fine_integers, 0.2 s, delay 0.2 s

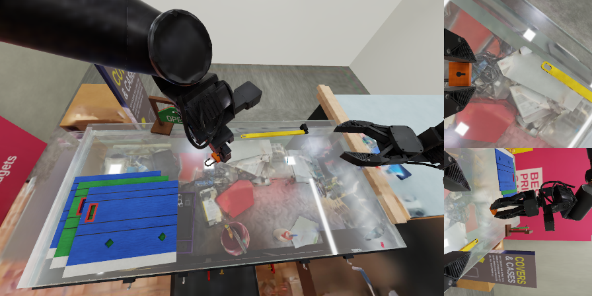R 371 -331 316, 23 95 -21, 97 -23 -1, 80. L 400 -17 214, 12 -16 -98, -82 -57 -1, 34. Camera 164 26 656, 50 -10 -86, -8 -99 7
37070,-33131,31567,-15518,-12151,-12509,7972,39992,-1653,21355,26923,-14097,2839,3361

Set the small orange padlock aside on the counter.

37091,-33117,31592,-15533,-12154,-12499,8014,39644,-3649,20646,27417,-13103,2910,1815
